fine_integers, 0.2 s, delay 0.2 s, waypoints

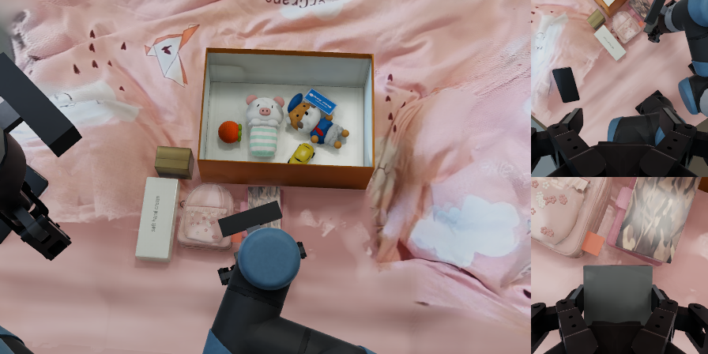R 294 -66 20, 16 7 -99, 40 -92 0, 66. L 242 157 462, 0 0 -100, -65 -76 0, 85. Camera 83 -93 1071, 33 3 -94, 8 -100 0
29364,-6587,2046,-30316,-6366,-2628,6634,24227,15679,46165,-29411,10900,-14,8495

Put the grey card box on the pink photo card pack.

31765,-7276,8649,-30328,-6234,-2571,2628,24162,15699,46232,-29413,10898,-4,8493
